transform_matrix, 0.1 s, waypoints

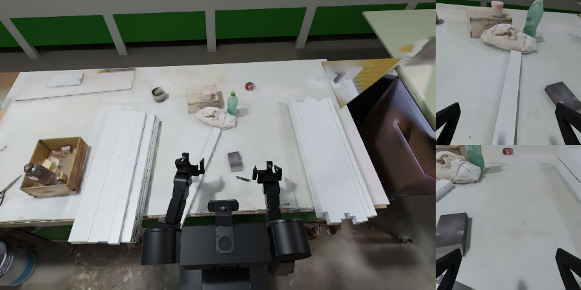R 437 -238 133, 92 -2 -40, -2 -100 1, 99. L 477 132 179, 89 -26 -36, -23 -96 14, 99. Camera -156 16 1273, 55 -1 -84, -4 -100 -2
right matrix: 0.397 -0.021 0.917 0.437 0.002 -1.000 -0.024 -0.238 0.918 0.011 -0.397 0.133; gripper: 0.099
left matrix: 0.387 -0.228 0.894 0.477 0.041 -0.964 -0.264 0.132 0.921 0.139 -0.363 0.179; gripper: 0.099

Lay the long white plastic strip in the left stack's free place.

left matrix: 0.462 -0.364 0.809 0.487 -0.042 -0.920 -0.390 0.081 0.886 0.147 -0.440 0.180
